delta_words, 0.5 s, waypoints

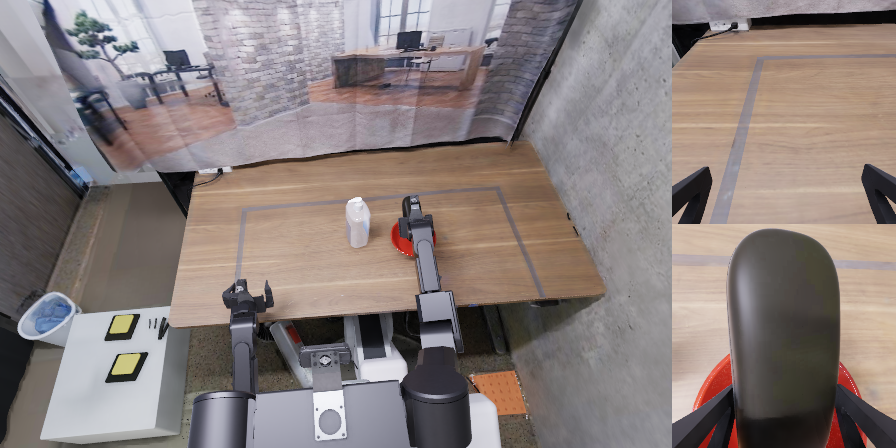R 247 1112 733, 6 73 68, 99 -12 4, 66. L -296 1106 501, -9 36 93, 100 1 9, 99. Camera 1224, -2 83 55, 100 2 0

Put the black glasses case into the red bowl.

R right 1 down 54 near 8 tipnear 3 close 40 L left 1 up 2 away 1 close 1
